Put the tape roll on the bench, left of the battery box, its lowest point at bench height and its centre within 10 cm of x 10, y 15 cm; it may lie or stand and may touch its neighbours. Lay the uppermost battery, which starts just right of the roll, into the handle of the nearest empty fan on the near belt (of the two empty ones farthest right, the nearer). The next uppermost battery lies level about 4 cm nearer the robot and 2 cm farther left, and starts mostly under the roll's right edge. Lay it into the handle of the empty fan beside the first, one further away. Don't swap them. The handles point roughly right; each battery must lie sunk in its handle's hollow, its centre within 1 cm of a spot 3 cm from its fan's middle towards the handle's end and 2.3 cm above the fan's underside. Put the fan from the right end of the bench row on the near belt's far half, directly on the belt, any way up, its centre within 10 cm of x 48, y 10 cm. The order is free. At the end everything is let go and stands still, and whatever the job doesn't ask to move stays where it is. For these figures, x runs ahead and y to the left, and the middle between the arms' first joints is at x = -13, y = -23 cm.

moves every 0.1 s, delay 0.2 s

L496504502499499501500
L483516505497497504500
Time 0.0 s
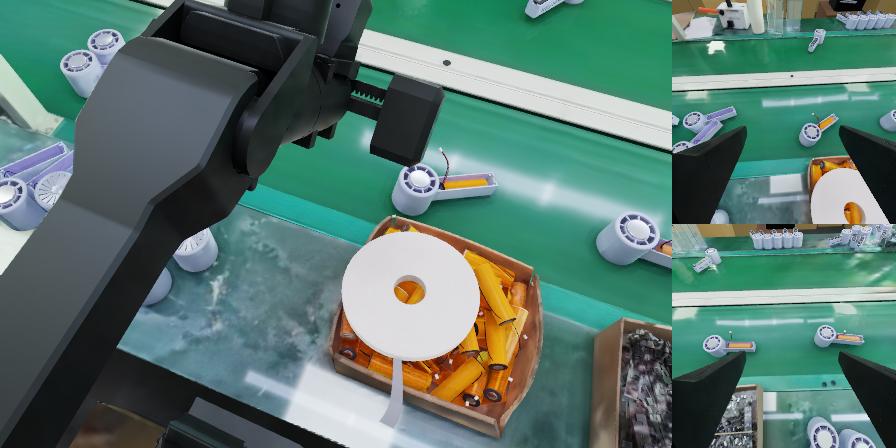C562 R645586268529567568592500460086 L503584326532564569590501457087

L466533509493495507500
L450547509489494509500
L439556504486493509500
L433560496484492508500
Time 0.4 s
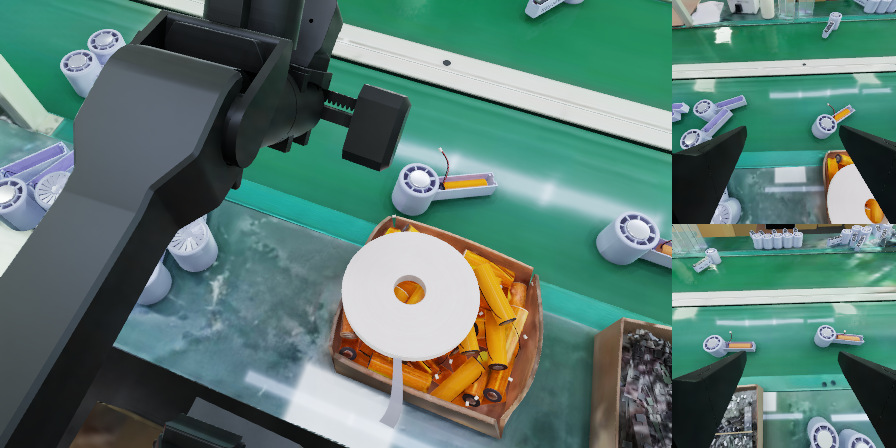C562 R645586268529567568592500460086 L491595329523572565593504463087

L432561486482491506500
L436557478483492503500
L445552472485492500500
L457543471487494498500
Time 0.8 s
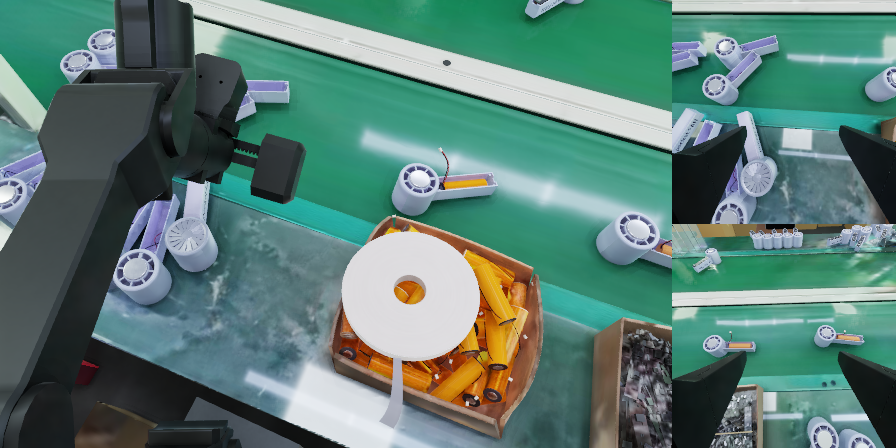C562 R645586268529567568592500460086 L464618324509587548596505473087

L470531475491495498500
L483518484495497498500
L493508493
L498501499
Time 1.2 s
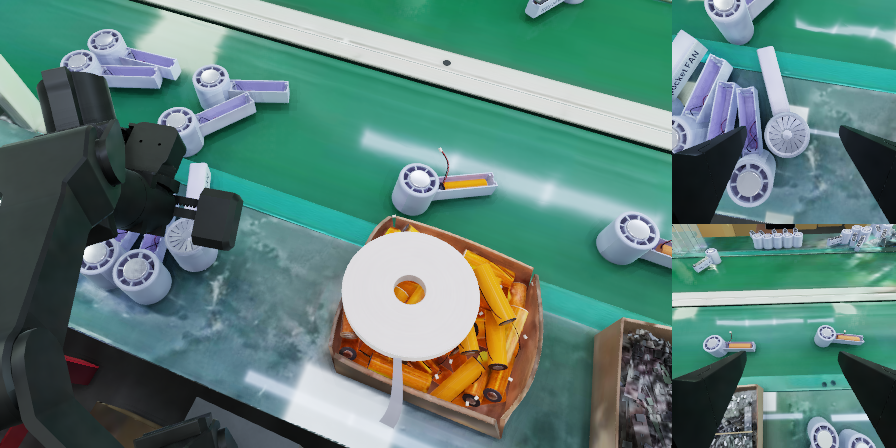C562 R645586268529567568592500460086 L451631315508593537598500480087

L500500500
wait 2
L500506501500500500494
L500511501500500500494
L501514500
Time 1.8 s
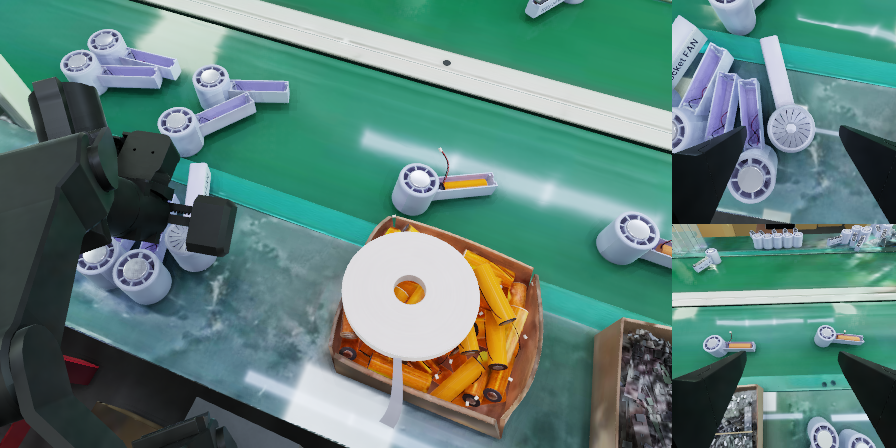C562 R645586268529567568592500460086 L450632314509593537598499480081

L501514499
L501514499
L500514500
L500509500
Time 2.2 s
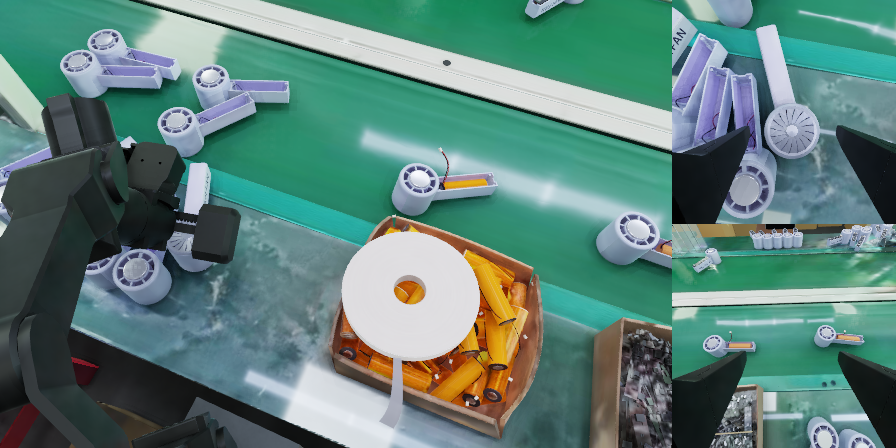C562 R645586268529567568592500460086 L451637314509593537598499480081

L500507500
L500508500
L500507499499500500492
L500502499500500500492
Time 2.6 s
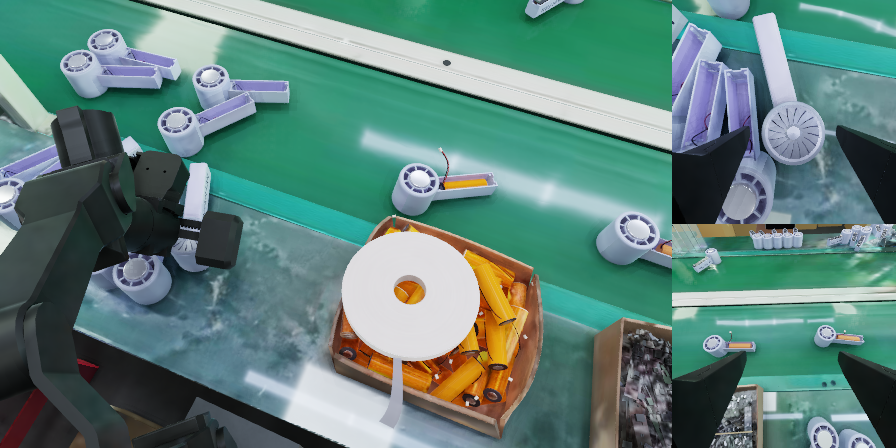C562 R645586268529567568592500460086 L451641314509593537598499480081

L501500500500500500485
L500500500500500500485
L500500500500500500485
L500500500500500500485
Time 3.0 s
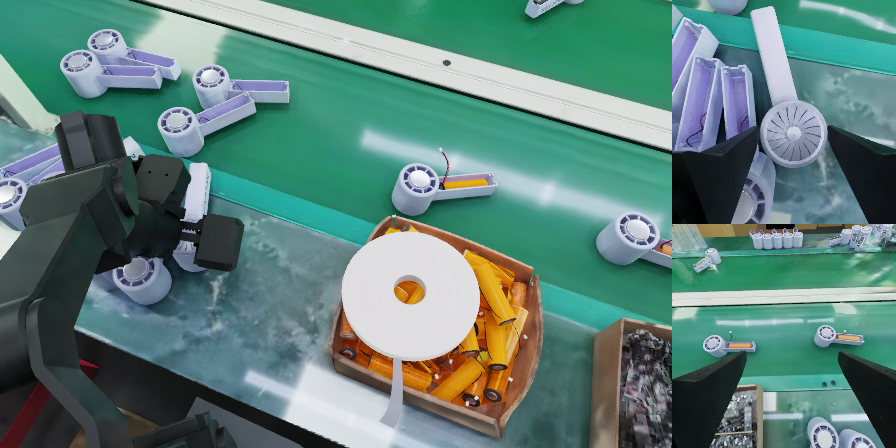C562 R645586268529567568592500460086 L451642314509593536598499480056

L501500500500500500492
L500500500500500500485
L500500500500500500492
L500500500500500500492
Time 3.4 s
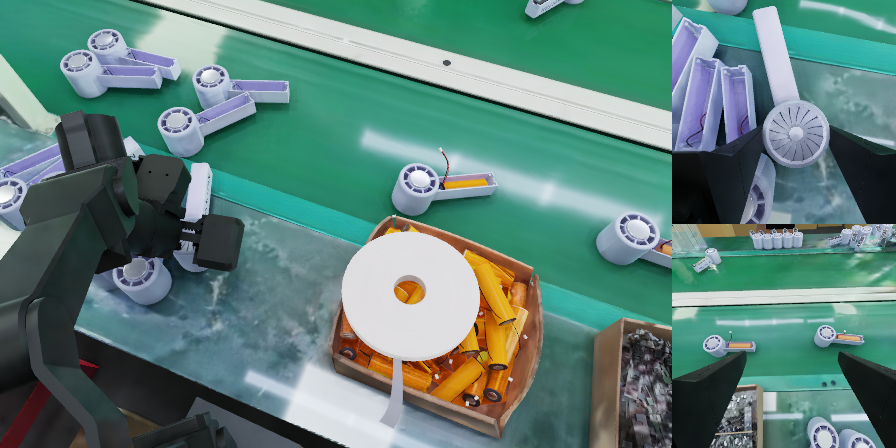C562 R645586268529567568592500460086 L451642314509593536598499480053

L500495500500500500492
L500490500
L501487501
L502487501
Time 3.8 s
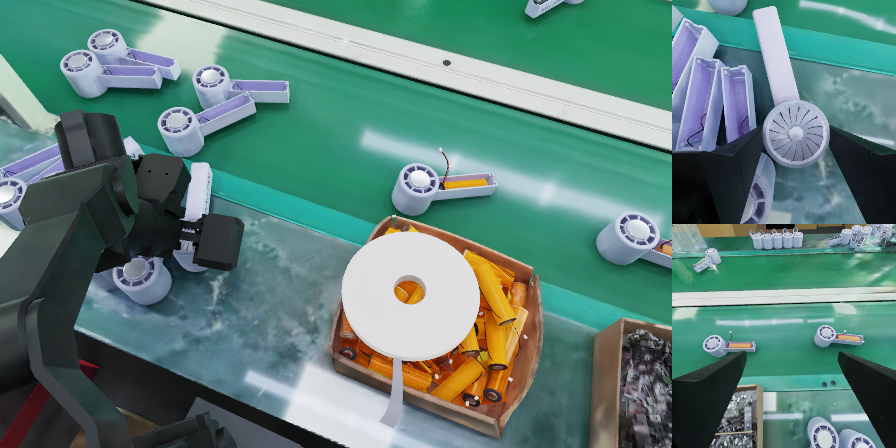C562 R645586268529567568592500460086 L451640314509593536598499480053

L503486501
L503487500
L503487500
L503488501
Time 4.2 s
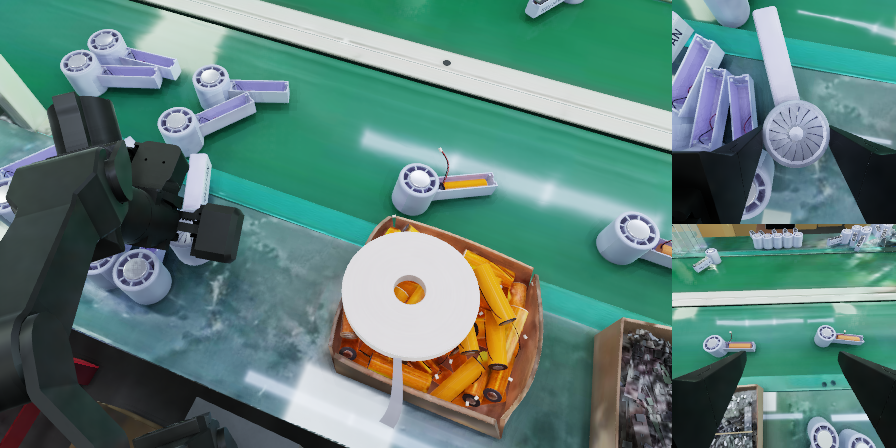C562 R645586268529567568592500460086 L452635315509593536598499479053

L501493501
L500497501
hold
hold
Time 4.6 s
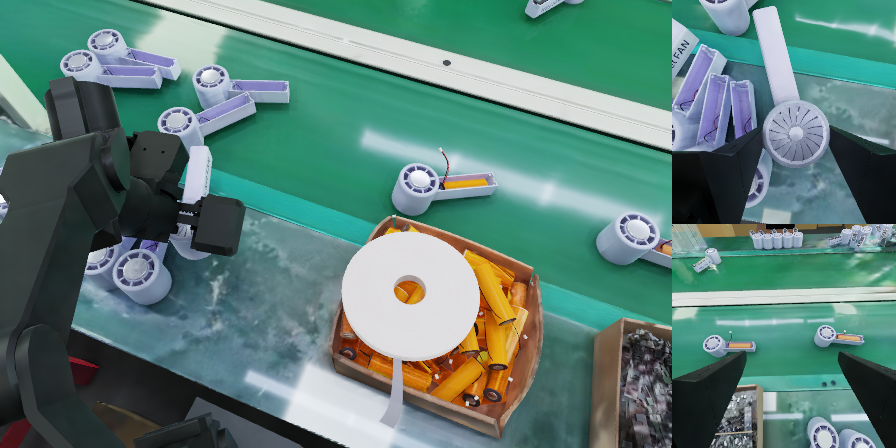C562 R645586268529567568592500460086 L453632315509593536598499480053

hold
L500498502
L503496509
L506494519
L510491529499500500490
L515489537
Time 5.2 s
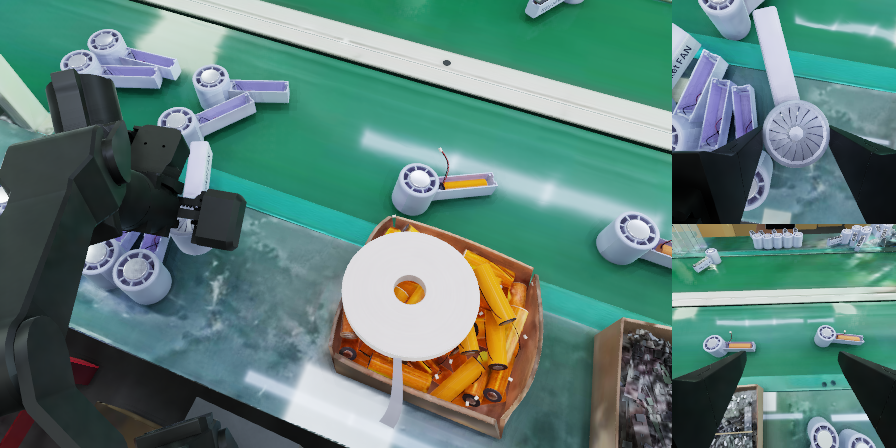C562 R645586268529567568592500460086 L454630318509593536598499479053

L522489544499501500490
L528491548
L536494551499501501490
L543496552
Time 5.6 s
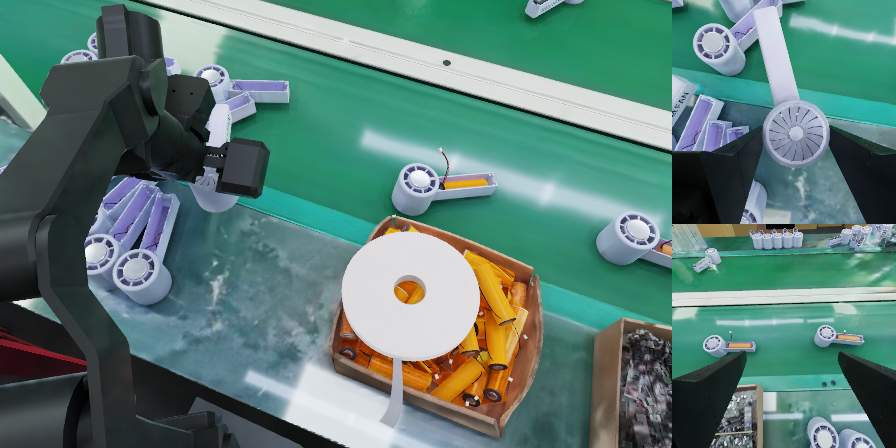C562 R645586268529567568592500460086 L462627335509593534598499478053

L551500551
L557503547
L562506541500501500490
L564510535
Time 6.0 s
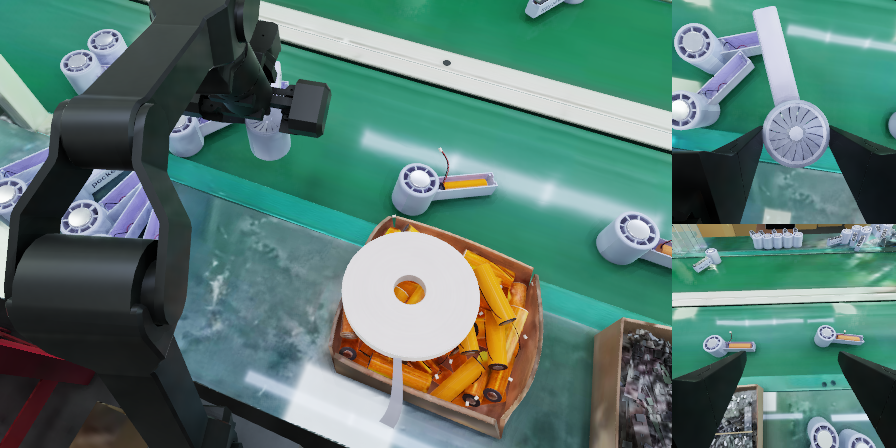C562 R645586268529567568592500460086 L482627355508594533597500478053

L562512528501501500490
L559513521
L553512514
L544511509501500499490
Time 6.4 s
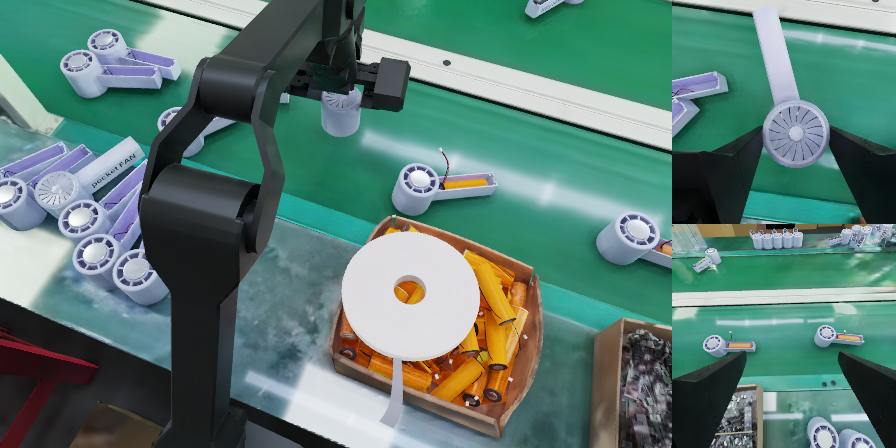C562 R645586268529567568592500460086 L507632367508594534597500476053

L533509505
L519505503
L507502502
hold
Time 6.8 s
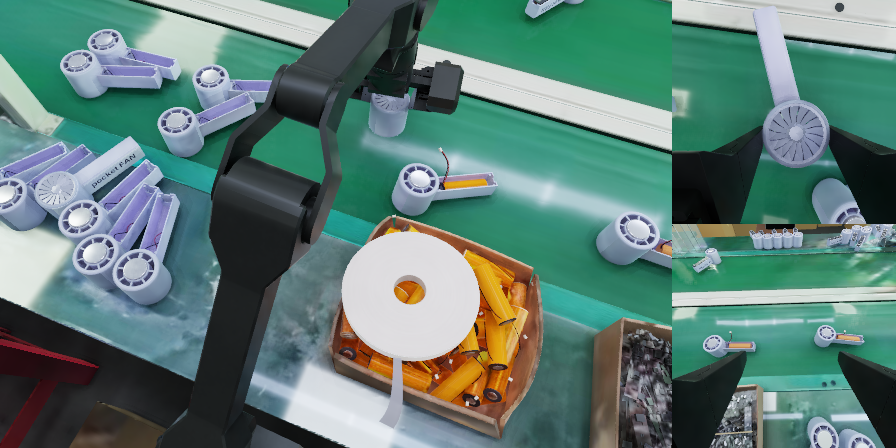C562 R645586268529567568592500460086 L521636369509594534597500476053

hold
hold
hold
hold
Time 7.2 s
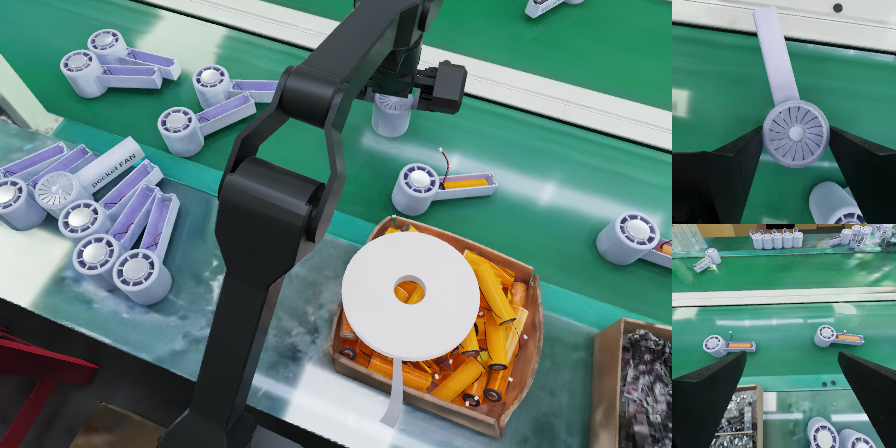C562 R645586268529567568592500460086 L521636369509594534597500476053

L500506499
L500512500
L500509500
L500509500
L500511500
L500509499
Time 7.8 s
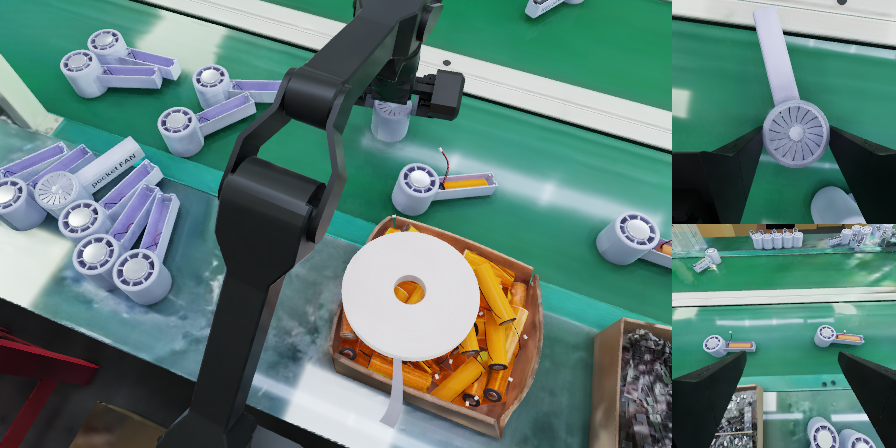C562 R645586268529567568592500460086 L521641369509594534597500476053

L501506500
L501506500
L501504500500500500522
L499503500500500500522
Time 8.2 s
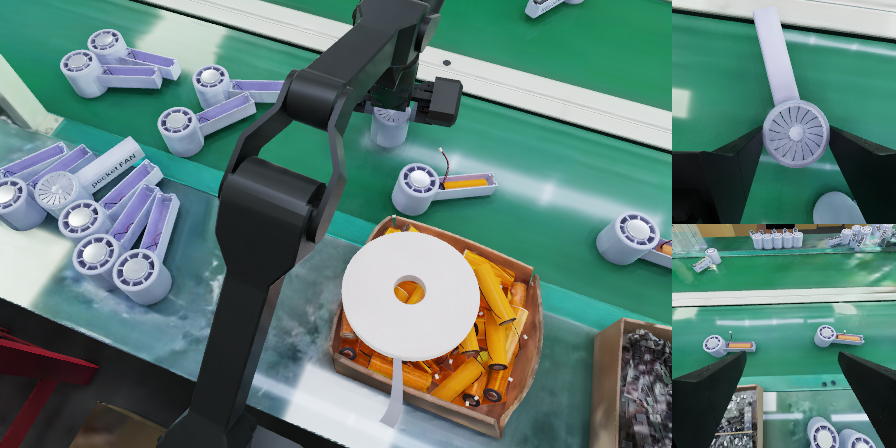C562 R645586268529567568592500460086 L521643369509593534597500476053

L499500500500500500515
hold
hold
hold
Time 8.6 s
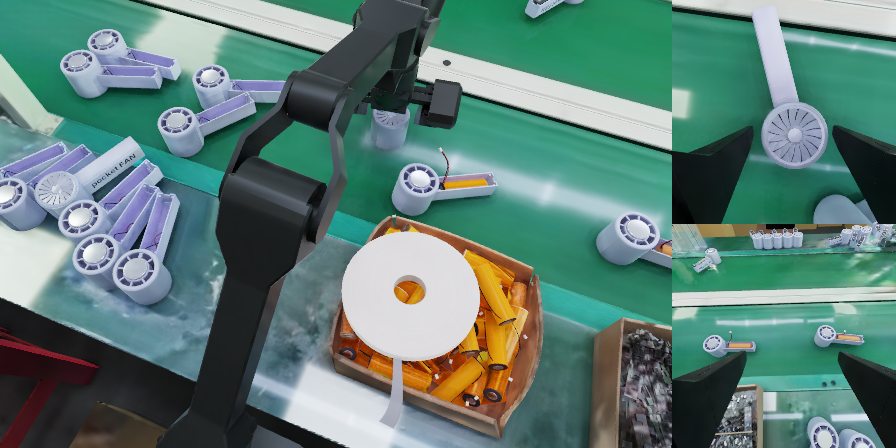C562 R645586268529567568592500460086 L521644369509593534597500476073

hold
L500494499
L500490496
L499486496
L498485496
L498486495500500500507
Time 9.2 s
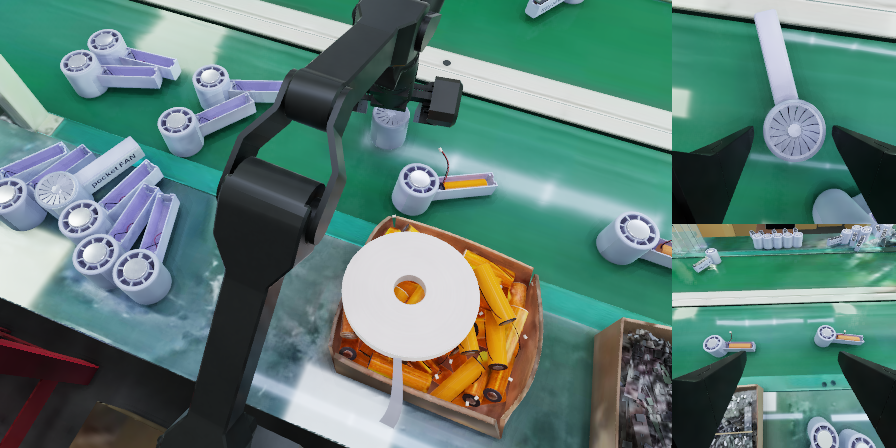C562 R645586268529567568592500460086 L521641368509594534597500476073

L497486494500500500507
L497487494500500500510
L497487493500500500505
L499492496
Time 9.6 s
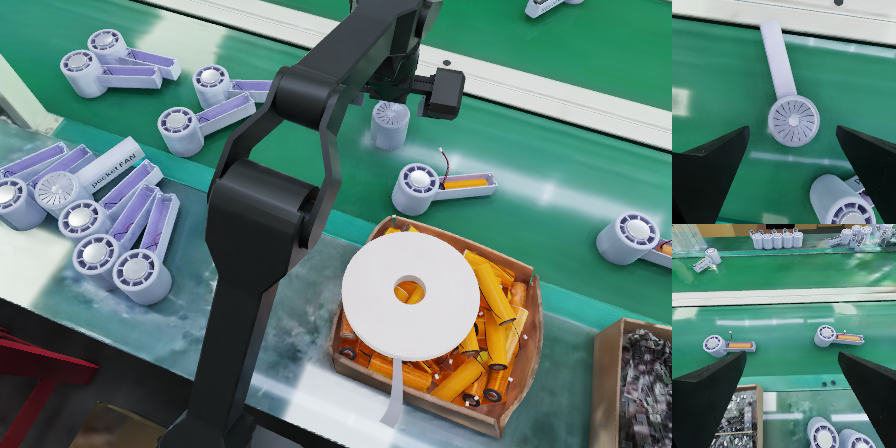C562 R645586268529567568592500460086 L520635366509594534597500476082

L500498498
hold
hold
hold
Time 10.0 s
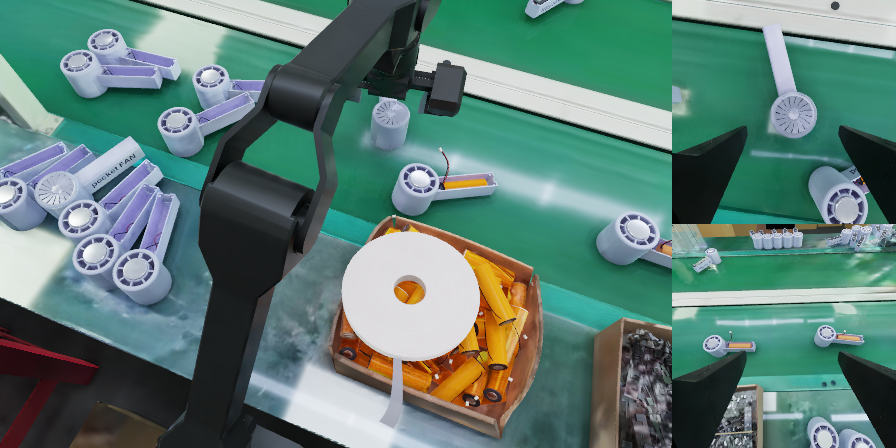C562 R645586268529567568592500460086 L520633365509594534597500476086

hold
L501498493499501501500
L503491472496502501500
L504485444491504502500
L502480420487506503500
L496479404485508504500
L488481397484508504500
